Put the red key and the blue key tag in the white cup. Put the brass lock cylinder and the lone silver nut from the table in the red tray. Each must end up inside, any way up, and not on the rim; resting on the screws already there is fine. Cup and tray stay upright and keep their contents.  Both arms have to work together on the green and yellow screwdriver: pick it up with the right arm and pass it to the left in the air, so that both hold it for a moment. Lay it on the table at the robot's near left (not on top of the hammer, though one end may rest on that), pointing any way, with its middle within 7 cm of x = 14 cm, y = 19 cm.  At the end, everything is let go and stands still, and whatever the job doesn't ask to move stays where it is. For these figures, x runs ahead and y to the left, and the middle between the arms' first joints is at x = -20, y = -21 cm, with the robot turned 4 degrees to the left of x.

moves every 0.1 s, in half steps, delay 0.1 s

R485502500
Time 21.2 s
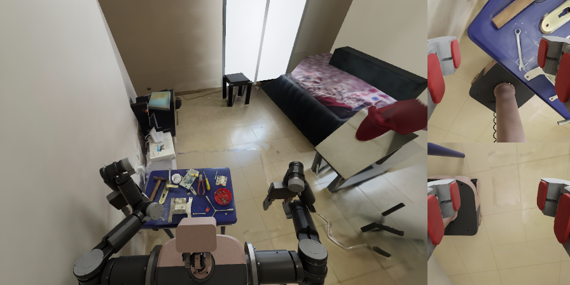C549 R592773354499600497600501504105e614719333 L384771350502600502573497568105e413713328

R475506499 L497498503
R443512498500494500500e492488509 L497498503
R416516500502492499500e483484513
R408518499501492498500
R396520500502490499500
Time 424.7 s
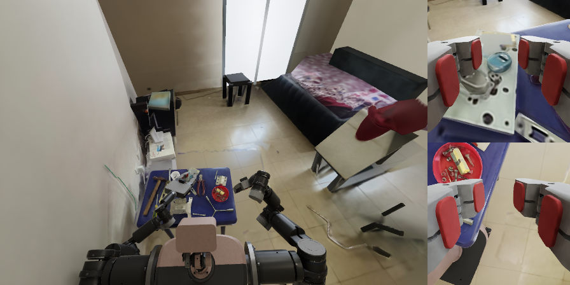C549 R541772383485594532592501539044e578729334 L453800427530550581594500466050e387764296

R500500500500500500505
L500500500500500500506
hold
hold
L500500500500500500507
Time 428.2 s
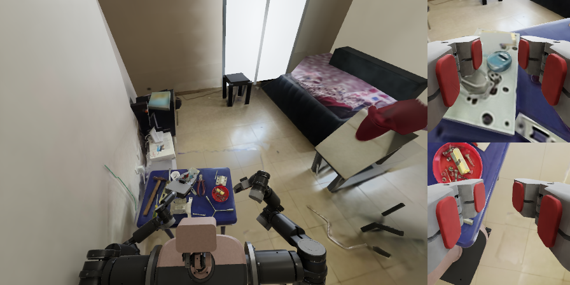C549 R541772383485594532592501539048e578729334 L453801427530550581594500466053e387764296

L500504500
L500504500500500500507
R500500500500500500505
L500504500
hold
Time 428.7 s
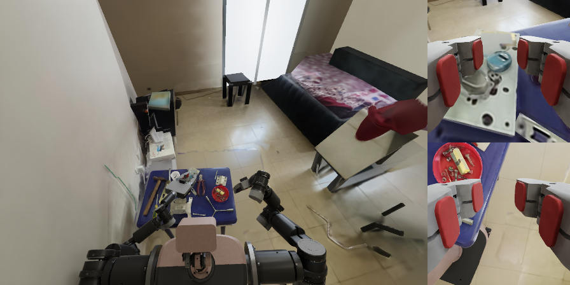C549 R541772383485594532592501539044e578729334 L453801427530550582594501466053e387764296

L500502500
L500504500
L500504500
L501502502
L500504500
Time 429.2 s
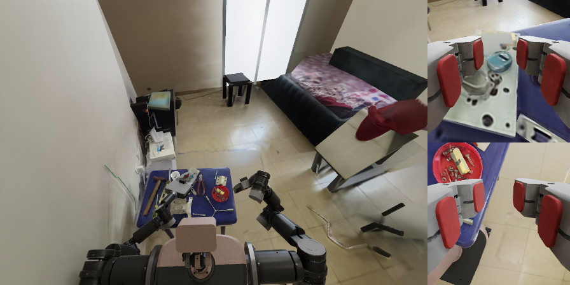C549 R541772383485594532592501539049e578729334 L453802428530550582594501465053e387764296

hold
L500504500
hold
L500504500
L500500500500500500507
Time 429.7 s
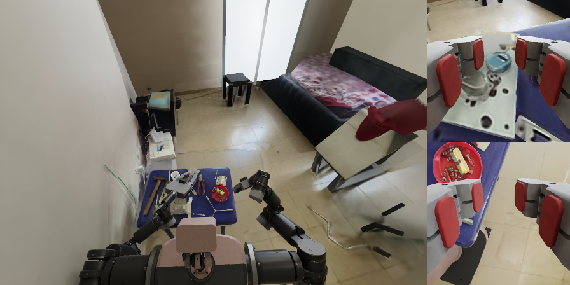C549 R541772383485594532592501539047e578729334 L453802428530549582594501466051e388764296

hold
L501500502
L501498502
L500496500
R500500500500500500505
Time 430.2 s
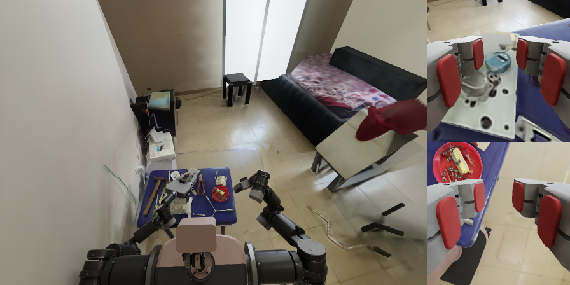C549 R541772383485594532592501539049e578729334 L454802428530550581594500466054e388764296

hold
hold
hold
hold
hold
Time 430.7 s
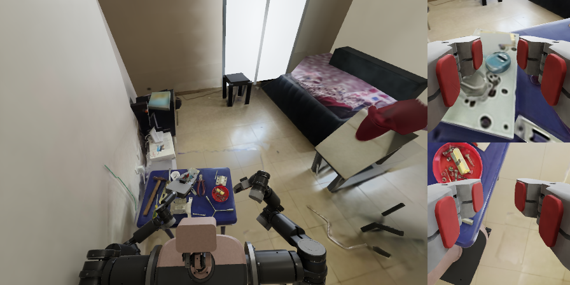C549 R541772383485594532592501539045e578729334 L453802428530550581594500466046e388764296

L501500502500500500508
hold
hold
hold
R500500500500500500505
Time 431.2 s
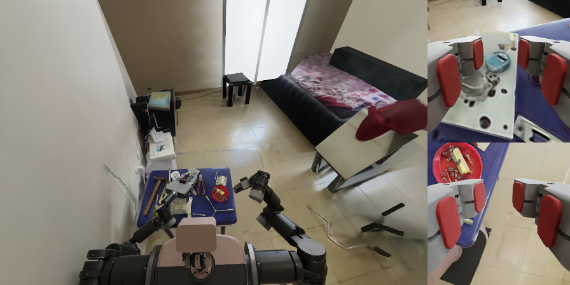C549 R541772383485594532592501539046e578729334 L454802428530550581594500465052e388764296

hold
hold
R500500500500500500505
hold
hold
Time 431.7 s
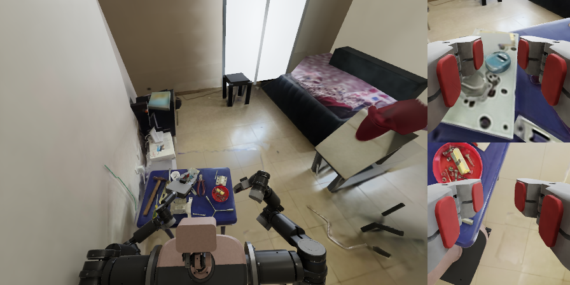C549 R541772383485594532592501539044e578729334 L454802428530550581594500465052e388764296

hold
hold
hold
hold
R500500500500500500505
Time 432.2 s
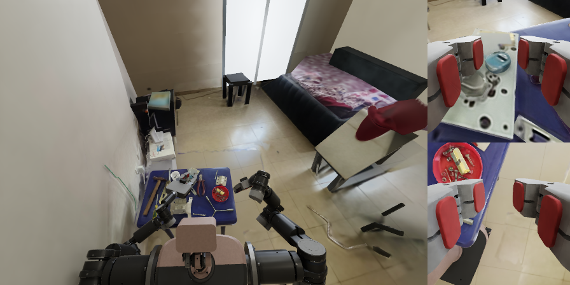C549 R541772383485594532592501539049e578729334 L454802428530550581594500465052e388764296

hold
hold
hold
hold
hold
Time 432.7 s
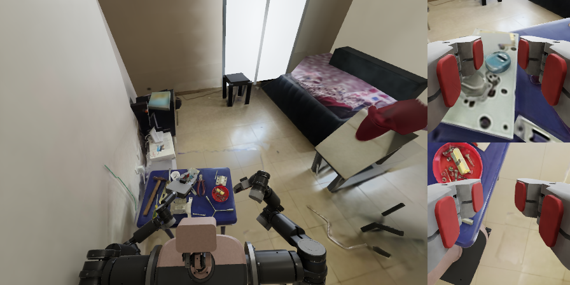C549 R541772383485594532592501539045e578729334 L454802428530550581594500465052e388764296

hold
hold
hold
hold
R500500500500500500505
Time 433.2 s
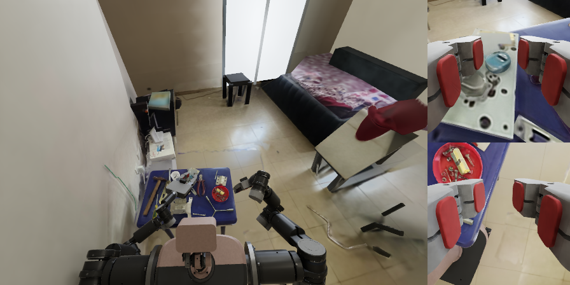C549 R541772383485594532592501539049e578729334 L454802428530550581594500465052e388764296

hold
hold
R500500500500500500505
hold
hold
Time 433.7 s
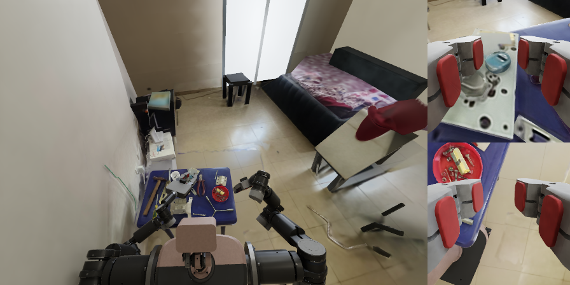C549 R541772383485594532592501539043e578729334 L454802428530550581594500465052e388764296

hold
L500496500
L500490500
L500484500
L500482500
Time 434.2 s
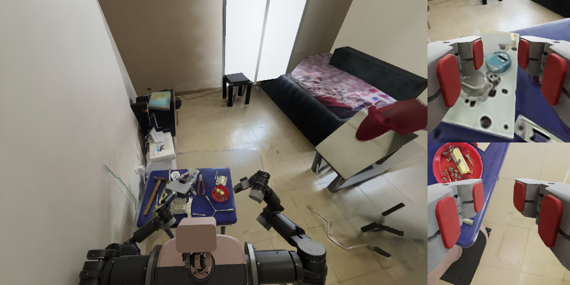C549 R541772383485594532592501539049e578729334 L453801428529550581594500466052e388763297

L500488500
L500496500
R500500500500500500505
hold
hold
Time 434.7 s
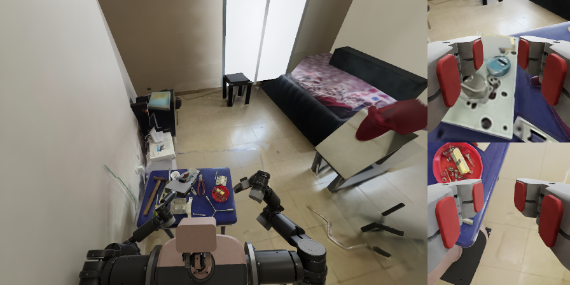C549 R541772383485594532592501539042e578729334 L453800428529550581594500466052e387763297

R500500500500500500505
hold
hold
hold
hold
